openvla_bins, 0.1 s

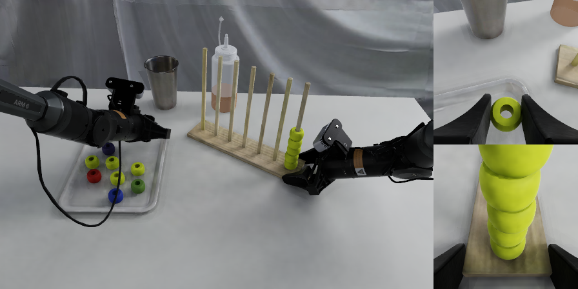R 174 51 698, -70 13 70, 54 -54 65, 71. L -158 -42 718, 23 -5 97, 95 21 -21, 27. Camera 513, 2 -74 -67

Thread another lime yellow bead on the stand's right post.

128 128 128 128 128 128 160 135 128 125 128 131 130 31
